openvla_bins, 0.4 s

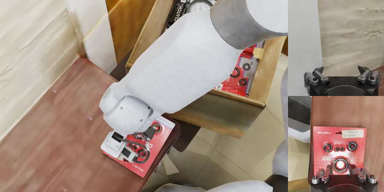R -12 101 849, 4 27 96, -88 -45 17, 39. L -411 223 669, -39 -73 56, 91 -39 13, 90. Camera 857, 0 -35 -94

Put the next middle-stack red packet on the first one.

128 128 128 127 128 128 161 128 128 128 128 128 128 255
